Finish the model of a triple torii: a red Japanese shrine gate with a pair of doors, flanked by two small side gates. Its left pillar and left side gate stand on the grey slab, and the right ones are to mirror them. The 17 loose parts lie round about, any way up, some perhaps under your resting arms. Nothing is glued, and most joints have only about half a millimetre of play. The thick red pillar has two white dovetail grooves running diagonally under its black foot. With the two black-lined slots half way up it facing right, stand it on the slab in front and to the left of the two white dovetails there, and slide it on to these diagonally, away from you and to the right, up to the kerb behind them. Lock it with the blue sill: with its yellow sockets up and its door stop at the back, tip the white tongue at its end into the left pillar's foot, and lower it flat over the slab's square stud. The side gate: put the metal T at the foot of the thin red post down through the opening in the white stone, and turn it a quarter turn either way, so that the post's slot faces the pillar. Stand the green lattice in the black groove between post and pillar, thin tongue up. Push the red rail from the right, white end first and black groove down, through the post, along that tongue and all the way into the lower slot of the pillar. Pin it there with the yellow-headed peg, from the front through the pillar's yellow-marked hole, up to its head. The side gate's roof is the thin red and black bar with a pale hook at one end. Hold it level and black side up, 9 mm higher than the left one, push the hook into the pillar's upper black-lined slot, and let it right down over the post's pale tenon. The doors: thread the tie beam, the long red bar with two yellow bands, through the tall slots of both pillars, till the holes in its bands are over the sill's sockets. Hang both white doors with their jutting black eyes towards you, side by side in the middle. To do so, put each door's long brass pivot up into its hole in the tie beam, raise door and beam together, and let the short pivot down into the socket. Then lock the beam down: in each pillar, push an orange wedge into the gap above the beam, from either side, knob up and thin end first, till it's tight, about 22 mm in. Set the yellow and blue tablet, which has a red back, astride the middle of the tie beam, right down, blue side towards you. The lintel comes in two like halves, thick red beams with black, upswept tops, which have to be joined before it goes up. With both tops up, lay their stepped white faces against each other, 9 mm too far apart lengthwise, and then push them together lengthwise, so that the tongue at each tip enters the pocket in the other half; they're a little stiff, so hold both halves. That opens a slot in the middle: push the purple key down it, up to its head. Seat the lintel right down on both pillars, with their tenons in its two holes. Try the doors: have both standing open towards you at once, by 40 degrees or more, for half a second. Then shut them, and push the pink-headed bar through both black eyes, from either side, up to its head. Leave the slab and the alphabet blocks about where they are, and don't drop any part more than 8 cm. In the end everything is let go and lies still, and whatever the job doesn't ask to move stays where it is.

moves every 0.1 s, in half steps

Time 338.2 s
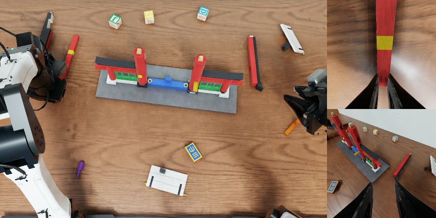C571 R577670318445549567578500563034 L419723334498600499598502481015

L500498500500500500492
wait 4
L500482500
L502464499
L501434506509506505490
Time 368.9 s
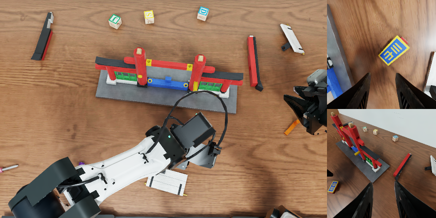C571 R577670318445549567578500563034 L515711294518595525471530409042

L488496436476496525500
L486494443479494528500
L484498452483494527500
L490500465488494523500
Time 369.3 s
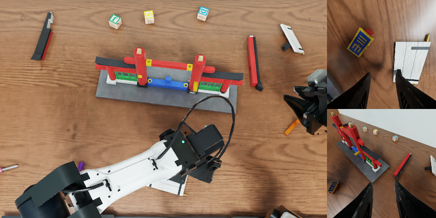C571 R577670318445549567578500563034 L510710283500599512469512406042

L489496479492494523500
L490496487497494523500
L491496493498494520500
L493498494499494518500
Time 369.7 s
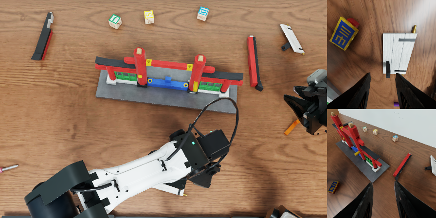C571 R577670318445549567578500563034 L506709279487599508471504404042

L500500500501496513500
L503500501502498510500
L498498501501500513500
L496498500502500514500
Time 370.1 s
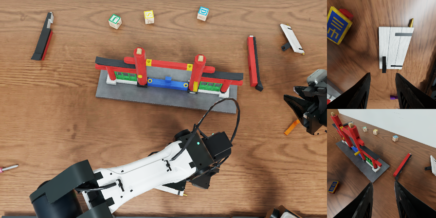C571 R577670318445549567578500563034 L504708278480598507473501404042

L496498500502500514500
L498500501501500513500
L503502503501500508500
L509504505
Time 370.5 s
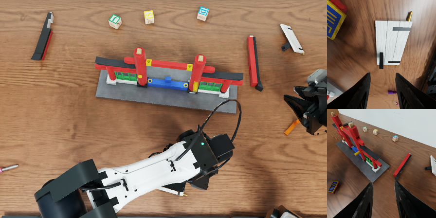C571 R577670318445549567578500563034 L503707277475597507474500403042

L509504505
L509504505
L508504503
L505504502
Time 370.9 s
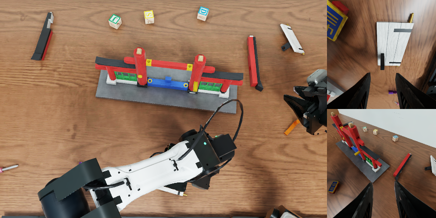C571 R577670318445549567578500563034 L503707277474596507474500403042

hold
hold
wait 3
L496514502
L491528504
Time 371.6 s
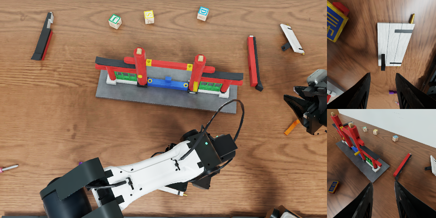C571 R577670318445549567578500563034 L504708278475596508474501403042

L486538504
L475542498
L472540497496500506500
L473532498496500506500
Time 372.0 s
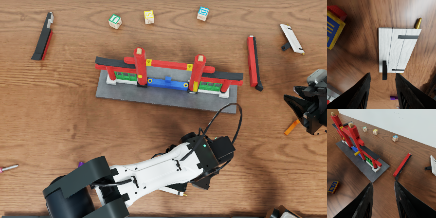C571 R577670318445549567578500563034 L504712278476597508473502404042

L476528499
L476528499
L476530499
L475524498
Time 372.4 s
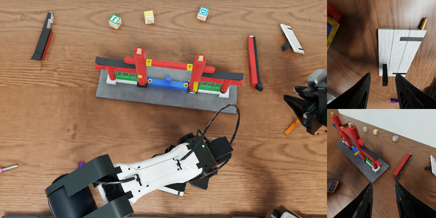C571 R577670318445549567578500563034 L504715278476597508473501404042

L475522498
L476522499
L476520499
L476516499
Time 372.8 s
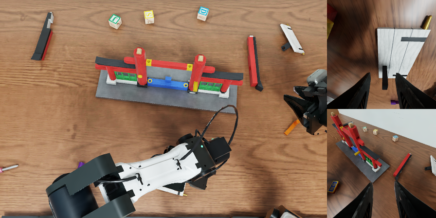C571 R577670318445549567578500563034 L503716278475597508473501404042

L480514498
L480514500
L480514500
L480512498
L484508498
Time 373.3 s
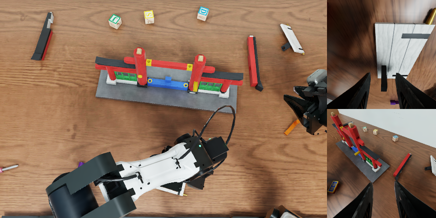C571 R577670318445549567578500563034 L501718278474596507474500404042

L491504499
hold
hold
hold
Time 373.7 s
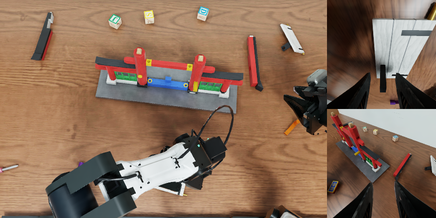C571 R577670318445549567578500563034 L500718278473596507473499404042

hold
hold
L502500499499500498467
L500500500499500498467
L500500500500500500485
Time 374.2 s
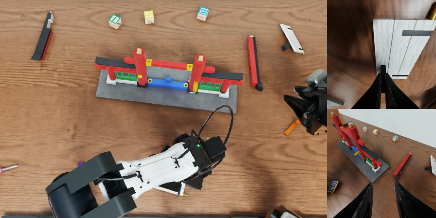C571 R577670318445549567578500563034 L500718278474596507473500404008

hold
hold
hold
L502498499500500500492
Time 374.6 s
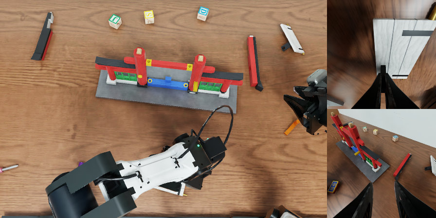C571 R577670318445549567578500563034 L500718278474596507473500404008

L502498499500500500492
L502498499501500497493
hold
hold
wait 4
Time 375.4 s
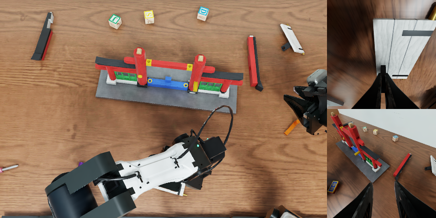C571 R577670318445549567578500563034 L500718278474596507473500404008

hold
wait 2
L502482499
L500466500
L507444510504490494493
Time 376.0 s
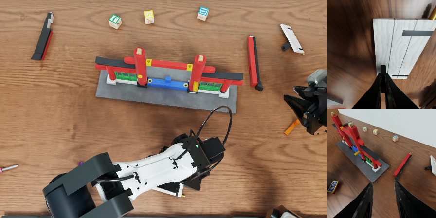C571 R577670318445549567578500563034 L499717277472596506474498404008

L516428522509480485493
L528438540518468475493
L529454548522458469493
L523470549521454472493
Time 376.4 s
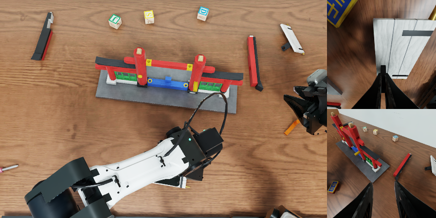C571 R577670318445549567578500563034 L500709282481598510487508401008

L518478547521452472493
L512482543519450474493
L504486540518450475493
L501488539518450475493
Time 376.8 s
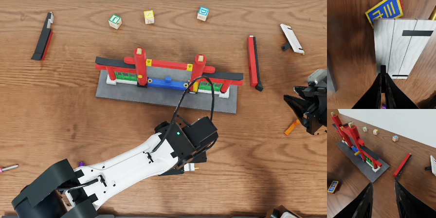C571 R577670318445549567578500563034 L503708289493598517512518402008

L499486539518450475493
L500484541518448475493
L499484544518448477493
L499486544518448477493
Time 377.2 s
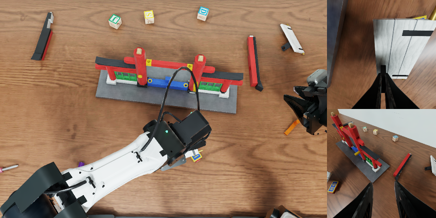C571 R577670318445549567578500563034 L504707295502597525537523410008

L497486545518448477493
L497486545518448477493
L496484547520446476493
L496484547519446474493
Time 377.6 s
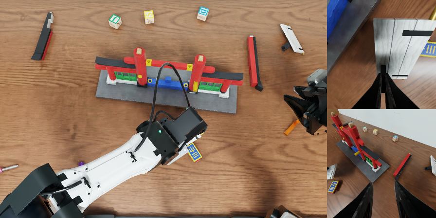C571 R577670318445549567578500563034 L505706301507593535560524423008

L494482546519446474493
L494482546520446476493
L494482546520446476493
L493482549519446474493
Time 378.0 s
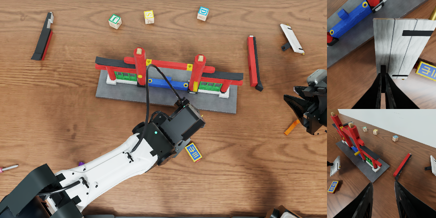C571 R577670318445549567578500563034 L506705307511588545579520442008

L491484550519446474493
L490484548518446477493
L490486548518446477493
L490490548518448477493
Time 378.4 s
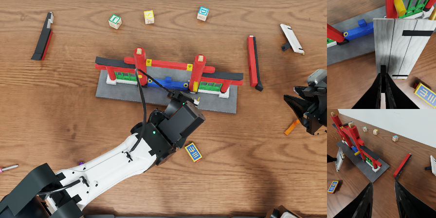C571 R577670318445549567578500563034 L507701313512582556592512463008

L487496547517448480493
L485508546515454485493
L486514548514458487493
L486518549514468492493
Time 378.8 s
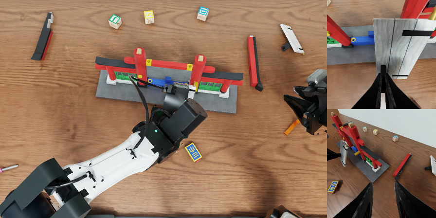C571 R577670318445549567578500563034 L508700320510575565598503482008

L486520548514476496493
L484518535509482501493
L484524529506486504493
L488524527506490504493
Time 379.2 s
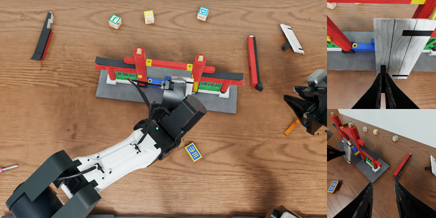C571 R577670318445549567578500563034 L508701325509571570599499488008

L488526527507492506493
L485524522503492507493
L486524519503494507493
L487522521503494507493
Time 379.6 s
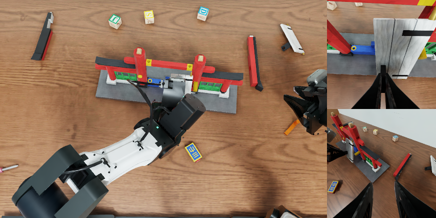C571 R577670318445549567578500563034 L508703327509569572599498490008

L488524523504494509493
L486524519504496509493
L488520514501496508493
L487516510499496509493
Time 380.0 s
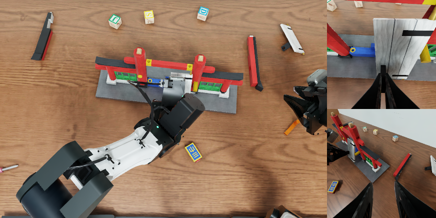C571 R577670318445549567578500563034 L508704329508568573600498491008

L489516509499496509493
L489514509499496509493
L489514509499496509493
L491508508501496506493
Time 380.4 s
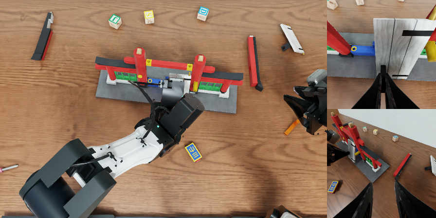C571 R577670318445549567578500563034 L507707329506568573600501492008

L497500508
L501494506
L502494506
L505492507
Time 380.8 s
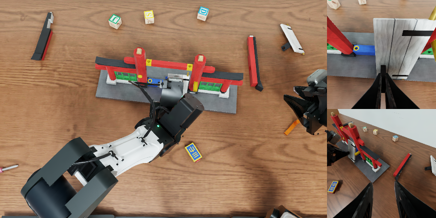C571 R577670318445549567578500563034 L506707329504568573600502493008

L507492506
L506494504
L503498501
hold
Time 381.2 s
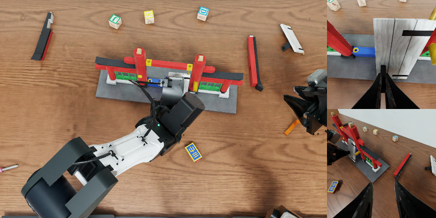C571 R577670318445549567578500563034 L507706330504568573600502493008

hold
L503500503506502499493
L504502505512502497493
L502506504515502500493
L492518497513500505493
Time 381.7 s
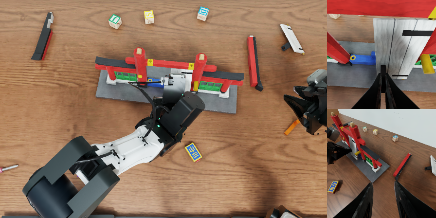C571 R577670318445549567578500563034 L509704333507561579600498493008

L489522496514502507493
L488518498515500504493
L488516498515500504493
L491512499515500504493
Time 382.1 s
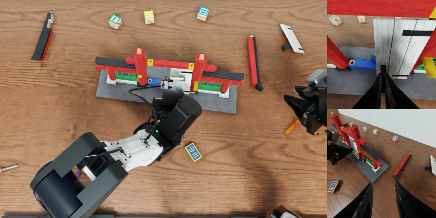C571 R577670318445549567578500563034 L509705335508553585600498492008

L489508500517500504493
L490504502517498504493
L490504498511498504493
L490500498511498504493
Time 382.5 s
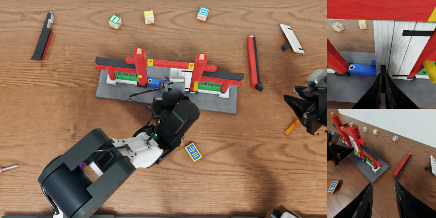C571 R577670318445549567578500563034 L509705337507545589600499492008

L490494502514498503493
L491494499512498502493
L489496496506500504493
L491496495
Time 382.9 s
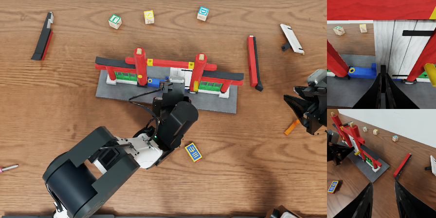C571 R577670318445549567578500563034 L508704338507541591600499492008

L491498493
L492500492
L492498492
L492500492
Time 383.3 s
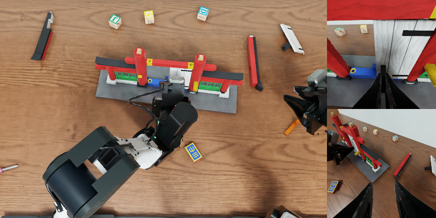C571 R577670318445549567578500563034 L508704338507540591600501492008

L495500493
L498496496
L501494497
L502492499
L502492499
L502490499
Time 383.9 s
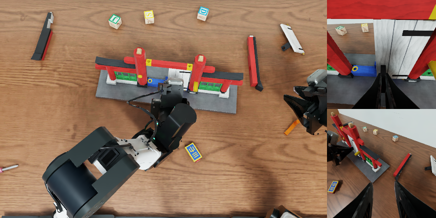C571 R577670318445549567578500563034 L507705337506541591600501493008

L503492501
L503494501
hold
hold
hold
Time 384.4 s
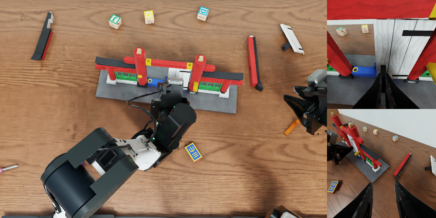C571 R577670318445549567578500563034 L507704337506540591600501493008

L503502503506500498493
L503502507512500497493
L501510508513500499493
L503510512515498500493
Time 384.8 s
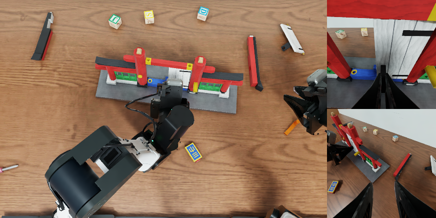C571 R577670318445549567578500563034 L507703338508534594600499492008

L502510514515498500493
L502510514515498500493
L500510511509498501493
L501508506
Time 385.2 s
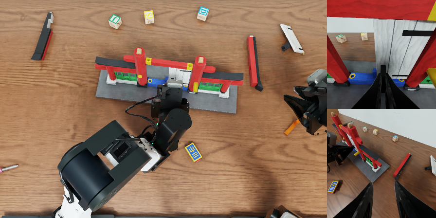C571 R577670318445549567578500563034 L508704339508528596600499492008

L501508506
L501508506
L501508506
L502508504
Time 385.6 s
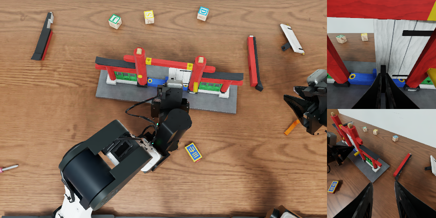C571 R577670318445549567578500563034 L508704339508527596600499492008

L500508504
L500506504
L502506504
L501506502
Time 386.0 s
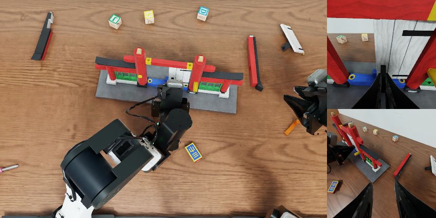C571 R577670318445549567578500563034 L508704340508526596600499492008

L500506500
L500504500
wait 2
L499504498
L498506501
L500510500
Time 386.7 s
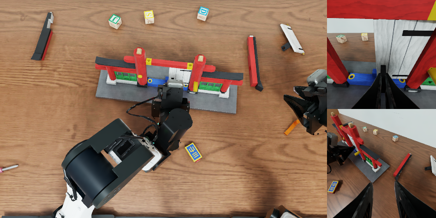C571 R577670318445549567578500563034 L508705340507527596600499493008

L500512500
L500508500
L500506500
L500504500
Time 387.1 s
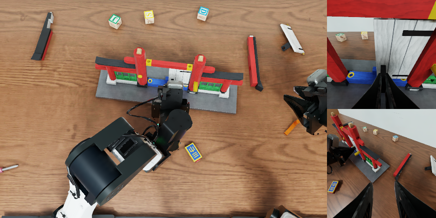C571 R577670318445549567578500563034 L508706340507527596600499493008

L500504500
hold
L499504498
hold
L499504498
L499504498
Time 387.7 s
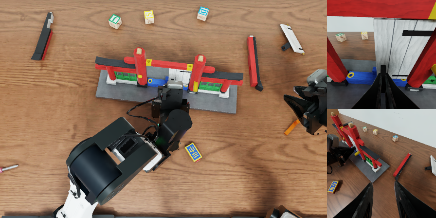C571 R577670318445549567578500563034 L508706340507527596600499493008

L499504498
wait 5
L499504498498500501516
L499504498498500501516
L499502498498500501512
hold
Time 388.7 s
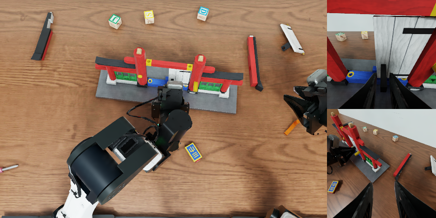C571 R577670318445549567578500563034 L508707340507527596600499493023

hold
hold
L502496499
L502496499
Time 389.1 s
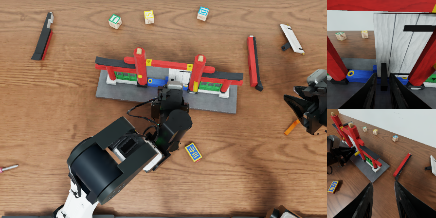C571 R577670318445549567578500563034 L508707340507528596600500493023

L503494501
L502494499
L503494501
L503494501
L503494501
L503494501
L503494501
L503494501
L503494501
L503494501
L501494502
R502508510498508501500 L503492488
R502514521496518502500 L503488472
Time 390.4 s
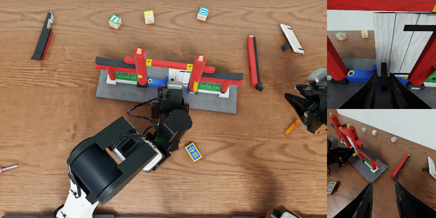C571 R578669320447548570579497562034 L508707339507528596600499493023

R507530532489532505500 L499484463504500498500
R506540534482542510500 L494486455
R515546539477552512500 L490486456502498499500
R520550542474558515500 L489478459
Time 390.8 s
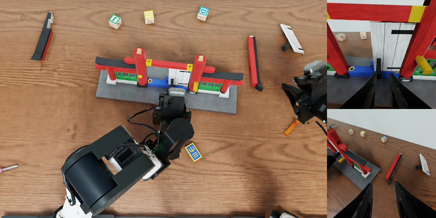C571 R578673327459549577588499548034 L509704333509526596600498491023

R522548536475556513500 L497456482504502494500
R524548531477552512500 L504438505507506491500
R524550531481548510500 L510430519508510488500
R522544521483538507500 L512448519505510491500
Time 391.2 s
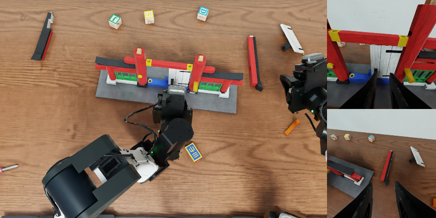C571 R580677333473553581596505528034 L510694333513522597599492488023

R521544519483536507500 L517440523508512492500
R521542524485538506500 L521428524509516492500
R521544528486540504500 L522412525511518491500
R519538520488534503500 L519426520509516492500
